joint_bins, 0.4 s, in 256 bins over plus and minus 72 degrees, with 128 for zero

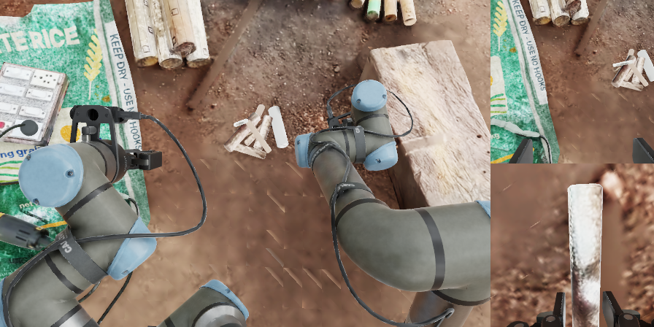R joints -81 -116 -109 -45 81 -95, 582 -284 23, 3 -13 -99, 97 24 0, 37. L joints -46 -54 -111 -86 71 41, 374 250 423, 46 -3 -88, -2 -100 3, 87. Camera 72 -4 1212, 35 4 -94, 5 -100 -2

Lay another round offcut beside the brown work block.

138 135 139 104 130 122 104 128 128 128 128 128 128 254
